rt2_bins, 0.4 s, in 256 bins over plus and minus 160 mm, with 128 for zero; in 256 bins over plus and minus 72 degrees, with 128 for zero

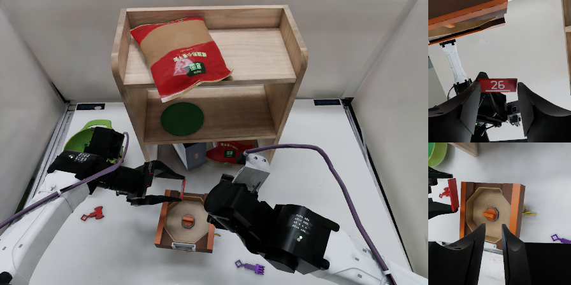R 222 -4 263, 71 29 -65, -2 -90 -43, 20. L 268 88 242, 3 -82 -57, 96 -12 24, 47. Camera 0 11 831, 56 -2 -83, -1 -100 2

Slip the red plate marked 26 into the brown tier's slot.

0 134 144 132 126 128 128 198 128 128 128 128 128 128 248
